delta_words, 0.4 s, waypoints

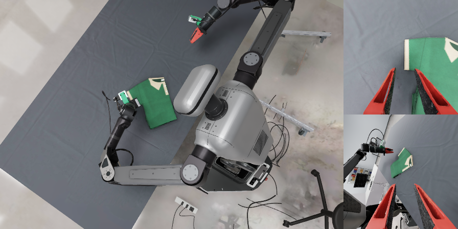R 115 1140 618, -65 50 -57, -3 74 68, 36. L -226 1274 304, -13 90 42, 89 -8 44, 38. Camera 1363, 0 98 19, 100 0 0

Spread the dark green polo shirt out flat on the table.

R right 12 down 4 away 46 tipnear 10 cw 10 tipleft 2 close 1 L left 19 down 42 away 50 tipaway 4 ccw 3
